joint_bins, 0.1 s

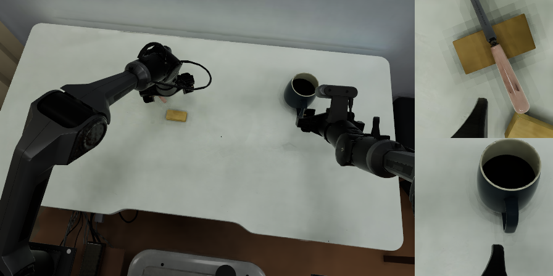R joints 5 114 -43 6 -16 -5, 412 -268 158, 64 3 -76, 4 -100 -1, 63. L joints -23 147 -109 15 48 -56, 474 127 66, 19 9 -98, 38 -92 -1, 85. Camera 81 -30 848, 33 4 -94, 12 -99 0

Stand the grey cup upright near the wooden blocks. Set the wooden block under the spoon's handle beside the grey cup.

128 132 126 128 125 128 159 129 129 124 128 132 122 220
